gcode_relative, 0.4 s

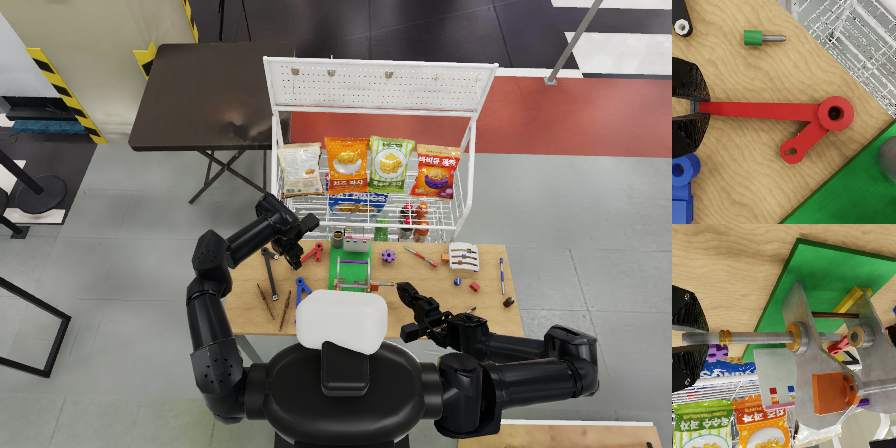R 387 -206 77, 78 47 -43, 49 -3 87, 11. L 487 161 21, 1 -2 -100, -73 -68 1, 13. Camera -112 20 1347, 50 -1 -86, 0 -100 1

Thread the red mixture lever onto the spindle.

T1 G91 G1 X0.0 Y0.0 Z0.0 A0.0 B0.0 C0.0 S0.0
T2 G91 G1 X-2.8 Y-11.3 Z65.8 A2.3 B-6.1 C-6.1 S0.0
